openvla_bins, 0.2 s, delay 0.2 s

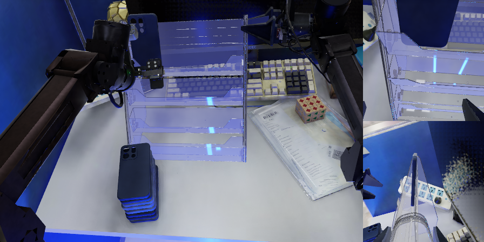R 151 -221 796, -99 -6 16, 16 -52 84, 41. L -109 -95 770, 14 -8 99, 99 -8 -14, 87. Camera 766, -12 -66 -74

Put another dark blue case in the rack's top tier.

128 128 128 128 128 128 74 127 149 128 109 128 128 255
